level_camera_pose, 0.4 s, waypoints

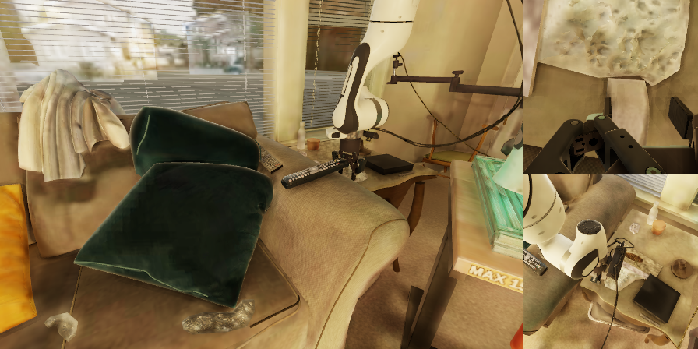R 341 439 932, 5 100 2, 63 -2 -77, 58. Camera 462, 0 42 91, 100 0 0
R585610483505600502563498423058

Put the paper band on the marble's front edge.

R584616485504600503563499422058
